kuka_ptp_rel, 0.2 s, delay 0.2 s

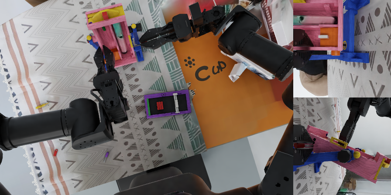R joints -50 -56 81 -76 -63 -20 60, 461 -112 100, 3 96 -26, 99 -5 -9, 11. L joints -80 35 -109 -126 -84 14 -89, 466 34 139, 87 -4 -49, 5 100 0, 7. Camera 271 -55 808, -1 -1 -100, -31 -95 1

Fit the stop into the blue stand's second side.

R: PTP_REL {A1 0.12, A2 0.56, A3 -0.01, A4 0.16, A5 -0.03, A6 -0.22, A7 -0.32}
R: GRIP(0.0)
L: GRIP(0.0)
